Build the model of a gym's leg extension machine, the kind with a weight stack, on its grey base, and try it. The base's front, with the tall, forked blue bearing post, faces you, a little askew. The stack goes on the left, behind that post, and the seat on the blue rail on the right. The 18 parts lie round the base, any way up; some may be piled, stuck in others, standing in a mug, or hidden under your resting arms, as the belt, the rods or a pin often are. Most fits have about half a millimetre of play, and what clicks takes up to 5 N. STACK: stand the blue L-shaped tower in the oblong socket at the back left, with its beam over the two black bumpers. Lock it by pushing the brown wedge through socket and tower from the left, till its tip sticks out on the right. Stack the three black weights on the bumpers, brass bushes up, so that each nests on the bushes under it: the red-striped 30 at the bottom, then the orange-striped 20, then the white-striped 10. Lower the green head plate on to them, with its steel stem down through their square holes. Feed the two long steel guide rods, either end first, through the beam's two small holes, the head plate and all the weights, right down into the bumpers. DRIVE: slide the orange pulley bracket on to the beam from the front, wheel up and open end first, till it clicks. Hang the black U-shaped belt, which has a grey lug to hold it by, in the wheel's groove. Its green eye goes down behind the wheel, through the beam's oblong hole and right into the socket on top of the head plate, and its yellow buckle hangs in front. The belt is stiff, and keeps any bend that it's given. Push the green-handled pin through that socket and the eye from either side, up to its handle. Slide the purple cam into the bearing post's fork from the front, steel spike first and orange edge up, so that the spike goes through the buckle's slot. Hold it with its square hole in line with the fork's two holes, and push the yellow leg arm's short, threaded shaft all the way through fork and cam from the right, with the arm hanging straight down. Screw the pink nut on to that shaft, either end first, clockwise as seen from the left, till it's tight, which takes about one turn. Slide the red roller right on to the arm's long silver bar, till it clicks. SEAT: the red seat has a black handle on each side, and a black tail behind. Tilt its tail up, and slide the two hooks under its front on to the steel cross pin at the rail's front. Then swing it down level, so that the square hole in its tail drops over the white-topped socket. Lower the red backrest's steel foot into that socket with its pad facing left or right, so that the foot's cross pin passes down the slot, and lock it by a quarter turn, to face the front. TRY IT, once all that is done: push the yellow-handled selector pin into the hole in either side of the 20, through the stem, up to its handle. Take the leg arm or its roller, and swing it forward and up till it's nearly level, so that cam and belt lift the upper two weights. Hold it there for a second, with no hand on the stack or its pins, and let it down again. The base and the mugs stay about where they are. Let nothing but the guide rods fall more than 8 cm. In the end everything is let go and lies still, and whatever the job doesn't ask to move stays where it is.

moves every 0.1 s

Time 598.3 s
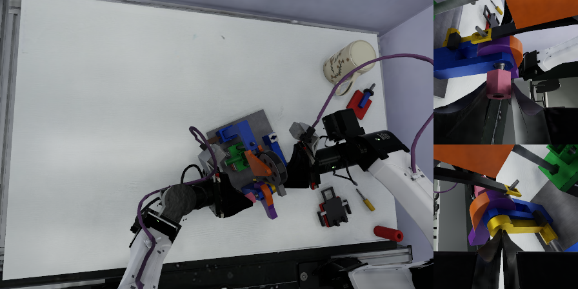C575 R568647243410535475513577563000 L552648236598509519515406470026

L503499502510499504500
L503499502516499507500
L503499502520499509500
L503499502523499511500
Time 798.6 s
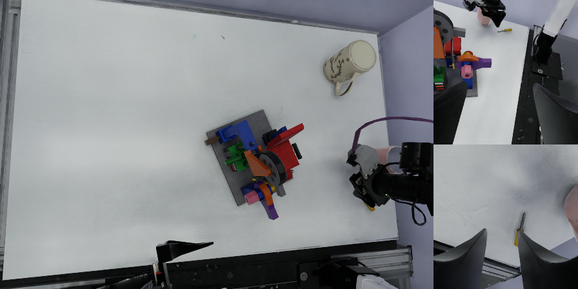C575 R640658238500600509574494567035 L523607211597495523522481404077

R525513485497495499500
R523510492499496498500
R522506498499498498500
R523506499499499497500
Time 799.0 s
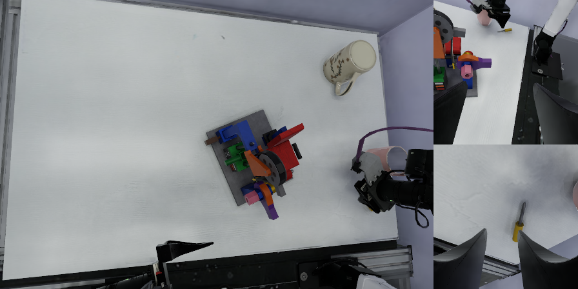C575 R646661234501600507574495567035 L523607211597495523522481404077

R522506498498500497500
R519506499498500497500
R514507499497499498500
R513508499497500499500
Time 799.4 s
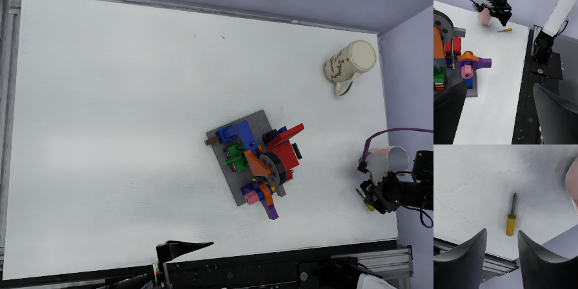C575 R651661234503600507575493565035 L523607211597495523522481404077

R513508499497500499500
R513508498497500499500
R514507498497500499500
R512507499497500499500
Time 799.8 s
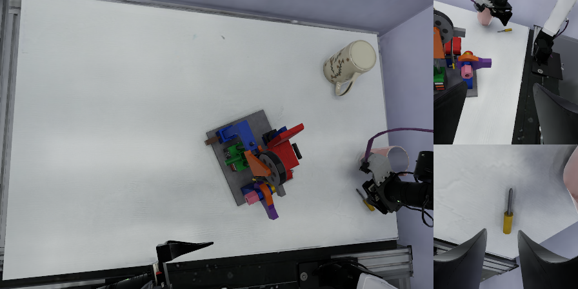C575 R653662233504600506577493564035 L523607211597495523522481404077

R509506499497499499500
R506506501497499499500
R505505501
R504505501
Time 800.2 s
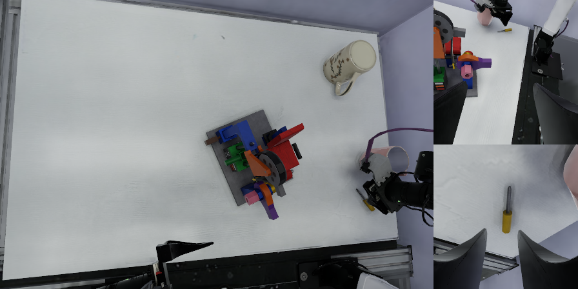C575 R654662233505600505577493563035 L523607211597495523522481404077

R504505501
R504504502
R503501502
R503499502
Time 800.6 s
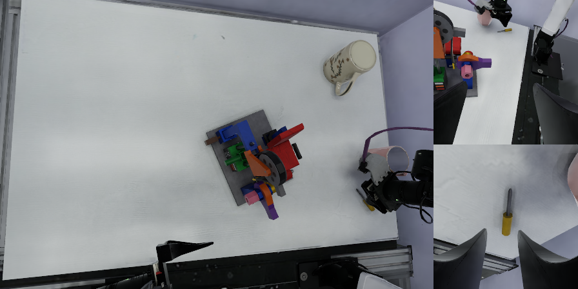C575 R655664233504600503576495564035 L523607211597495523522481404077

R502498502
R501497502
R501498502
R500498502
R500498502
R500498502
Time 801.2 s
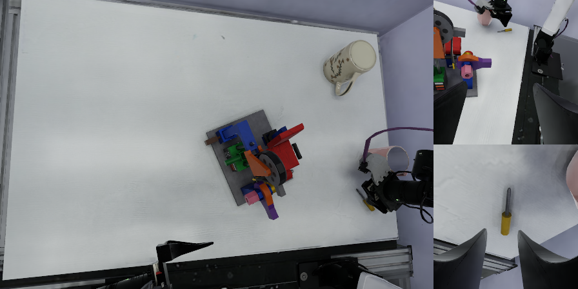C575 R655664233505600503576494565035 L523607211597495523522481404077

R500498502
hold
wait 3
R498500499503500497500
R497501499505499493500
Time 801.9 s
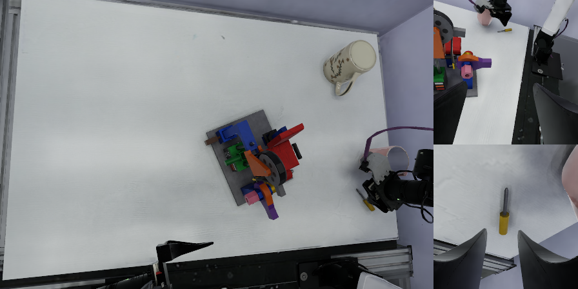C575 R655663234506600505576492565035 L523607211597495523522481404077

R497501498509499487500
R495503496512500483500
R497503496514501480500
R500503499515502478500
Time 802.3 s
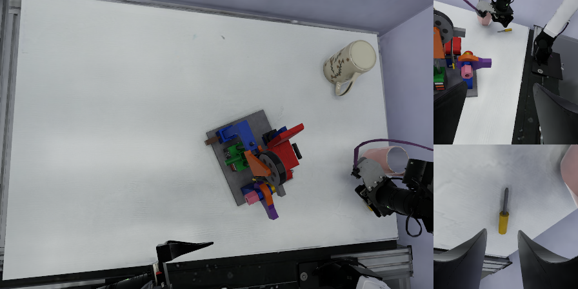C575 R653663232518597514572478566035 L523607211597495523522481404077

R503502501516503477500
R503502502517504477500
R504501501518504477500
R505500502518505476500
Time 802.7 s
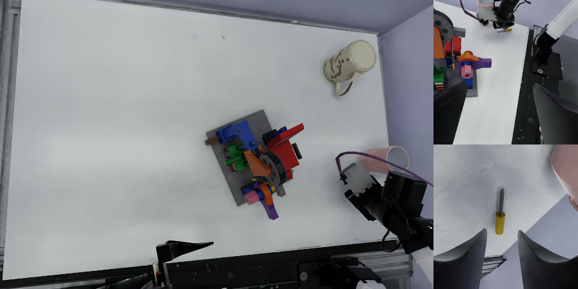C575 R652664232538588529562452562035 L523607211597495523522481404077

R505499502519505476500
R505498502519505476500
R505497501520505476500
R505495501521505476500
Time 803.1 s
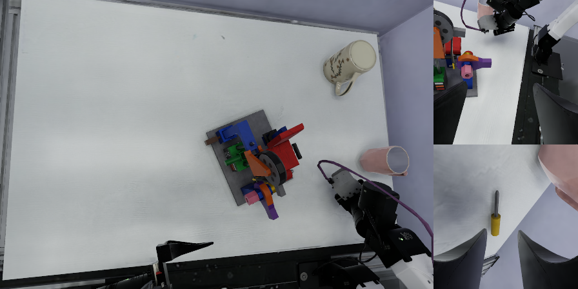C575 R651665232555573541549433555035 L523607211597495523522481404077

R505494500522506476500
R505493500523506476500
R505493499523506476500
R505493498523506476500
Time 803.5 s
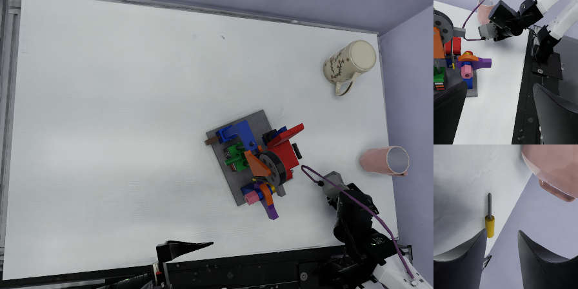C575 R651666232568553551532416544035 L523607211597495523522481404077

R504491497524505477500
R503489498525505477500
R505488500522505481500
R508487502521505485500
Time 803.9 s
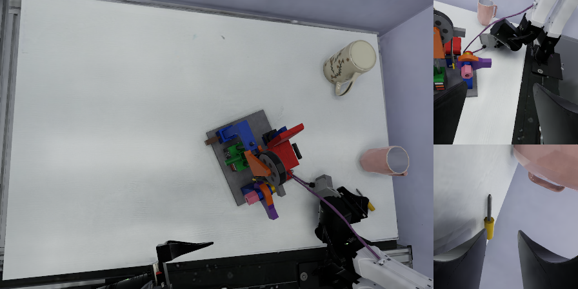C575 R651668231576534556515408536035 L523607211597495523522481404077

R510485504519505492500
R511488504514503495500
R512490503510502498500
R511492503508501499500
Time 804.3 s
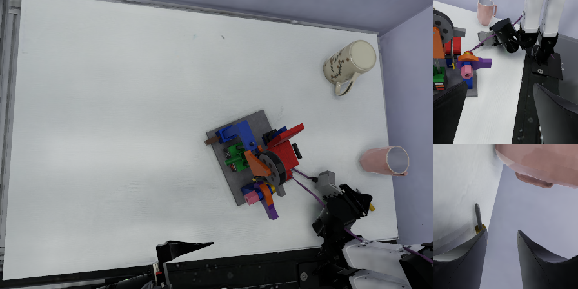C575 R654667234580521556509403524034 L523607211597495523522481404077

R507493501506500500500
R505495502505499500500
R505497501503499500500
R507500500
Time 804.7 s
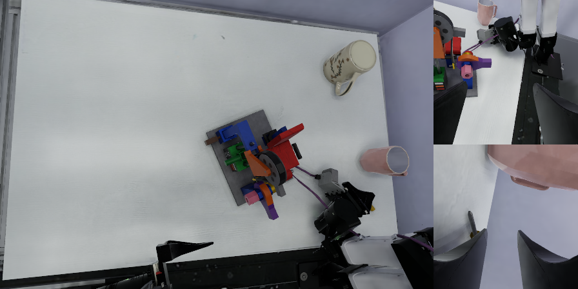C575 R656666235580520557509403521034 L523607211597495523522481404077

R505499498
R503498498
R501497498503499501500
R501497497
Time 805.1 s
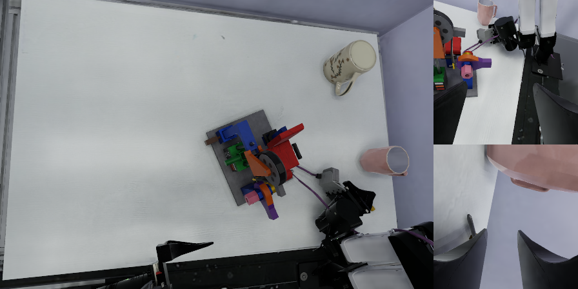C575 R656666236580519557509403521034 L523607211597495523522481404077

R501498496
R502498496
R502498496
R501498497
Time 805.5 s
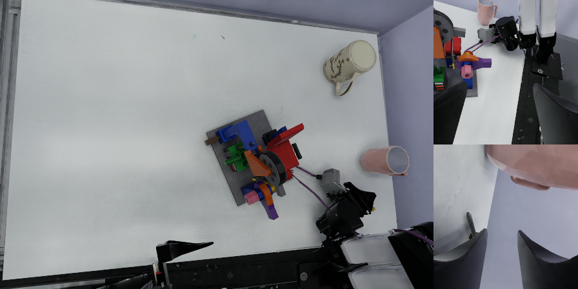C575 R657666235579519558509402520034 L523607211597495523522481404077

R500499498
R500499500
hold
hold
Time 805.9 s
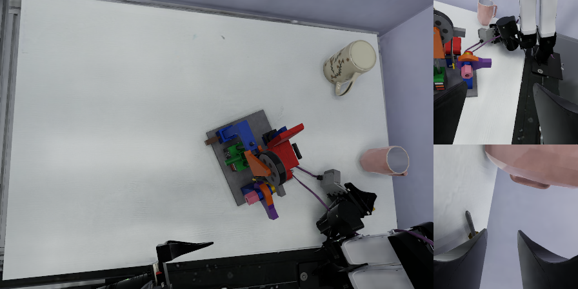C575 R657666235579519558509402519034 L523607211597495523522481404077

hold
R500500500500500500466
R500500500500500500466
R500500500500500500477
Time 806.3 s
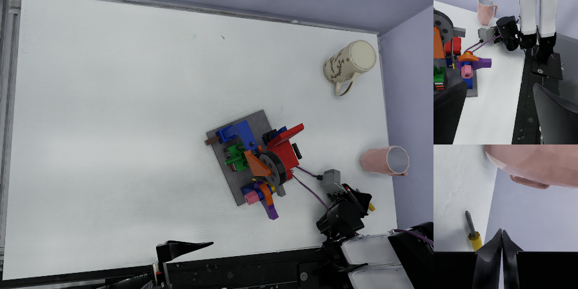C575 R657666235579519558509402519000 L523607211597495523522481404077

hold
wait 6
R500500500500500500535
R500500500500500500535
R500500500500500500529
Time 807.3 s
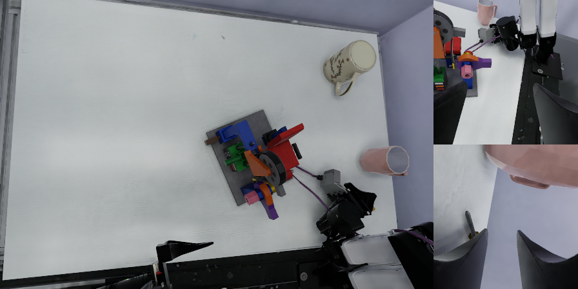C575 R657666235579519558509402519032 L523607211597495523522481404077

hold
R493497496
R487494492
R488495491
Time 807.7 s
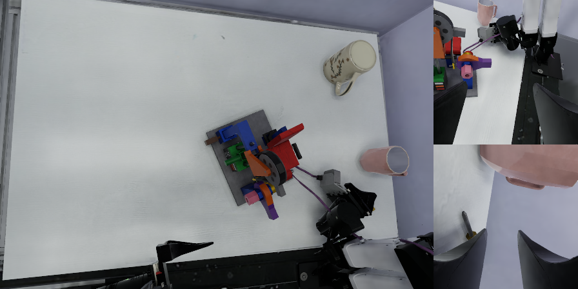C575 R654664236578518560511402516034 L523607211597495523522481404077

R489497486497502498500
R493503481493504497500
R492502481493504496500
R493499484495504497500
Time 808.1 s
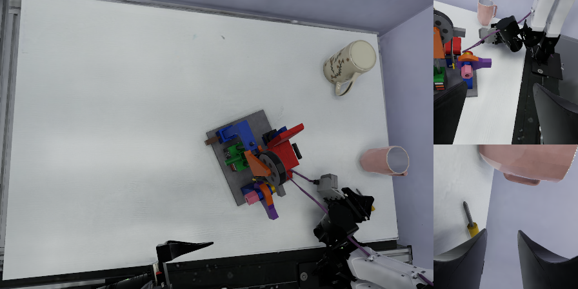C575 R650663233577519561512402516034 L523607211597495523522481404077

R497500488496505496500
R498500489495504496500
R498499489496504495500
R495496490498503496500
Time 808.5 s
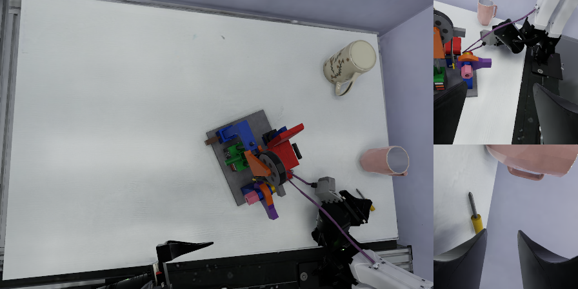C575 R649663230577521560511402519034 L523607211597495523522481404077

R494493491499503496500
R496494492499504496500
R500494492499504495500
R503495493498504495500
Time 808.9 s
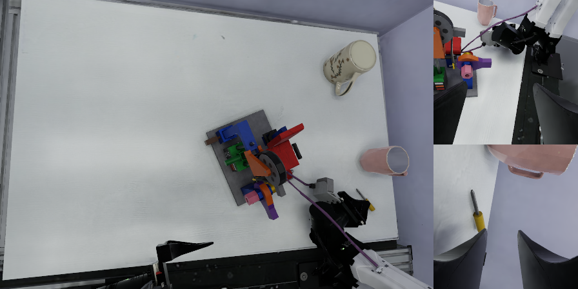C575 R647663230577521560513403519034 L523607211597495523522481404077

R503495494499503495500
R501494496500502495500
R501493497500502495500
R500494498500502496500
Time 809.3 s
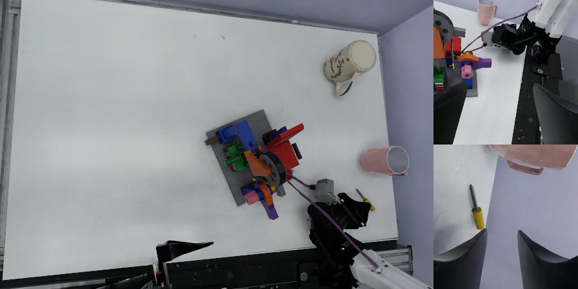C575 R648662228579520558511402519034 L523607211597495523522481404077

R500495499500502497500
R500497500
hold
hold
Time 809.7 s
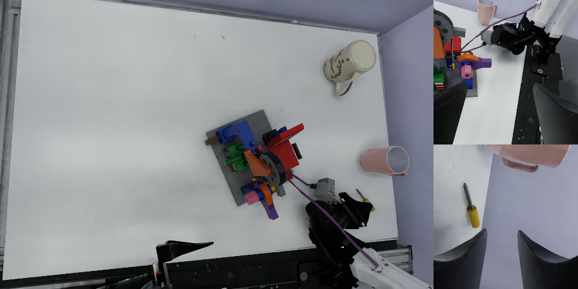C575 R648661228580518557509402519034 L523607211597495523522481404077

hold
hold
hold
R505498500501503504508
R510496500503506507508
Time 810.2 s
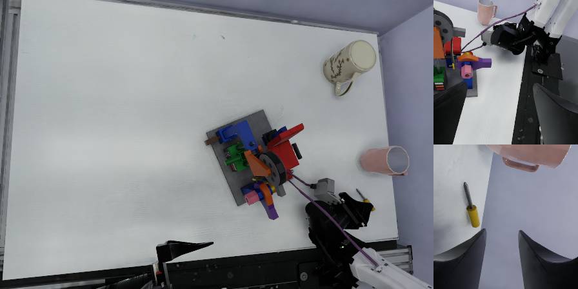C575 R648661228581518556509402519039 L523607211597495523522481404077

R517491499507510512506
R520489500510512517500
R522488498511512519500
R522488496511512520500
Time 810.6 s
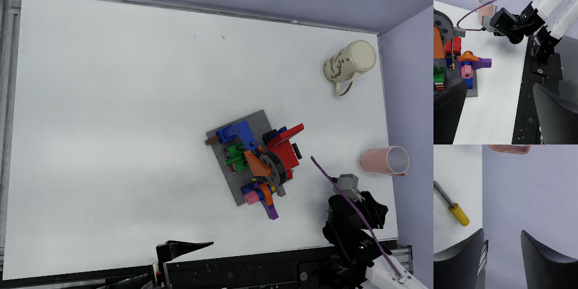C575 R655655227586522546523403504042 L523607211597495523522481404077

R521491493511511520500
R519494491511510520500
R515498491511509520500
R513500491511509520500
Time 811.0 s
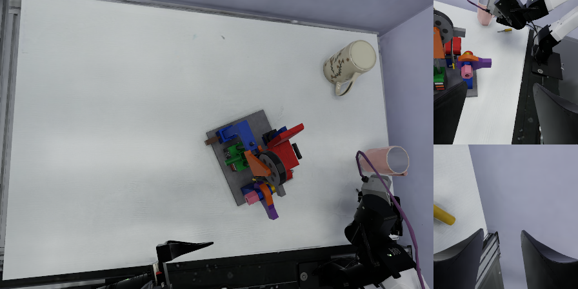C575 R663651223588530536537408486042 L523607211597495523522481404077

R509503493512509521500
R507505493514509522500
R504509496515509522500
R501511498515510522500
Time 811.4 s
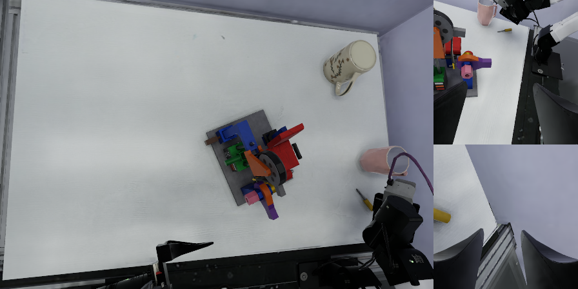C575 R667650219587541529549418469042 L523607211597495523522481404077

R498514502515510522500
R496516505516511523500
R495518505516512523500
R494519506516513523500
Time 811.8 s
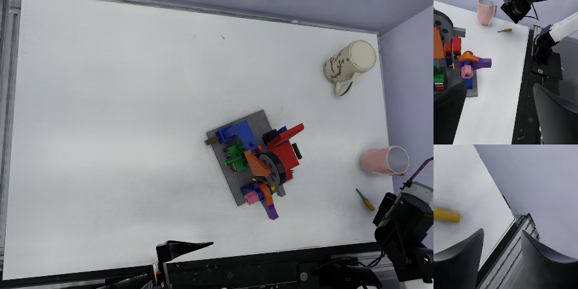C575 R667654218582552523556432453042 L523607211597495523522481404077

R493517507516514522500
R492516508516515522500
R491515508516516521500
R491514508517516521500
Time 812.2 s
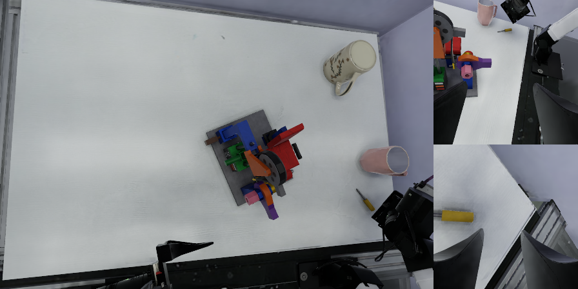C575 R667658218575564516558448437042 L523607211597495523522481404077

R491513507516517520500
R491511508517518520500
R491510509516518519500
R490510508515519519500
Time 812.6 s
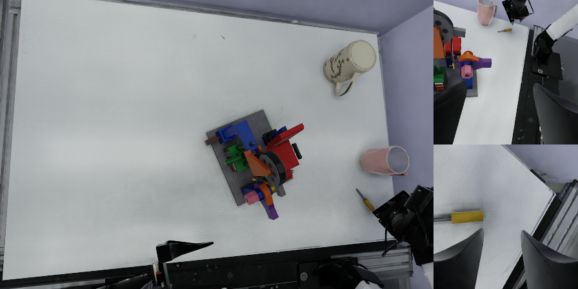C575 R666661218567573510551464422042 L523607211597495523522481404077

R490509508515519519500
R490508508515520519500
R490507508514520518500
R490506508514520518500
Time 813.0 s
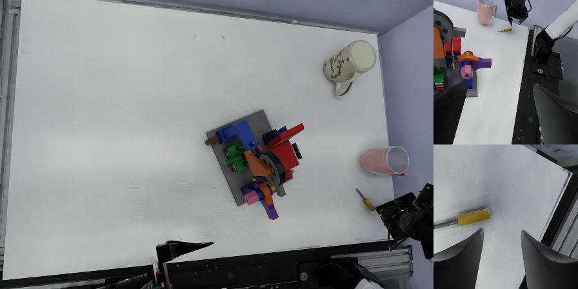C575 R665664218558581505537479410042 L523607211597495523522481404077

R490505509513521518500
R490504509513521517500
R490504509513522517500
R490503509513522517500
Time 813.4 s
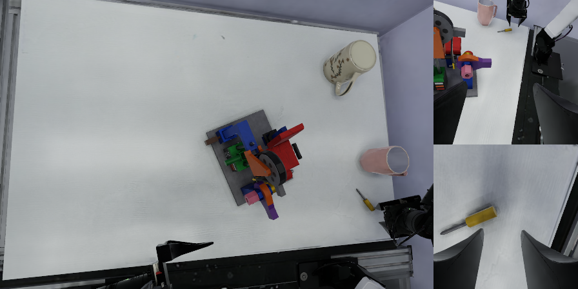C575 R664665219548588501518491402042 L523607211597495523522481404077

R491502508512523517500
R491501509512523516500
R491500510511523516500
R491500509511523516500
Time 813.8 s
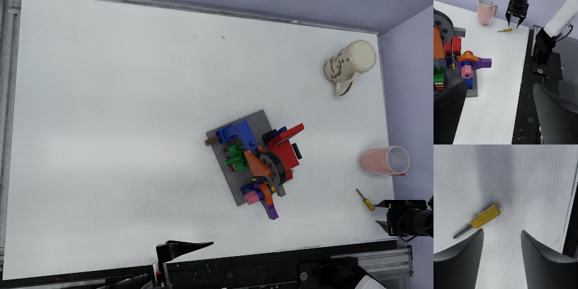C575 R663666220537593498496499400042 L523607211597495523522481404077

R493499509511523516500
R493499509511524516500
R493498508511524516500
R493497508510524516500
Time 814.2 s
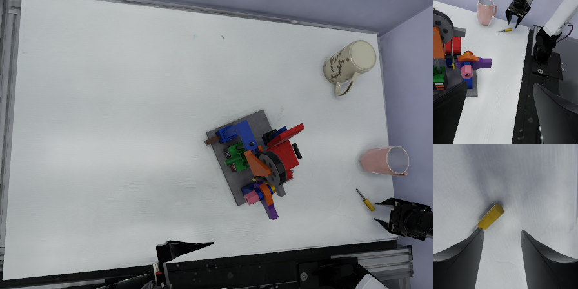C575 R664666221525597497472504404042 L523607211597495523522481404077

R494497507511523516500
R494496507511523516500
R495495507511523516500
R495494508512523516500
